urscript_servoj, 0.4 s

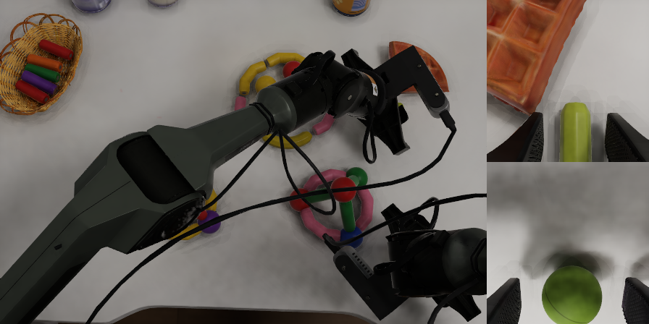R joints 51 100 -22 -44 36 -31, 156 -245 23, 20 -36 -91, 82 58 -4, 61. L joints -51 154 -128 -15 32 27, 387 -207 24, 27 -54 -79, -92 -40 -4, 37. Camera -2 4 805, 36 1 -93, 2 -100 -1
servoj([0.8929, 1.7384, -0.3884, -0.7744, 0.6300, -0.5389]) # right
rq_move(99) # right
servoj([-0.8876, 2.6924, -2.2337, -0.2603, 0.5578, 0.4674]) # left
rq_move(162) # left

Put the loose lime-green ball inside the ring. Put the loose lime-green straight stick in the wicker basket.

servoj([0.8892, 1.7537, -0.3779, -0.8096, 0.6088, -0.5159]) # right
rq_move(201) # right
servoj([-0.8881, 2.6991, -2.2248, -0.2562, 0.5414, 0.4603]) # left
rq_move(243) # left
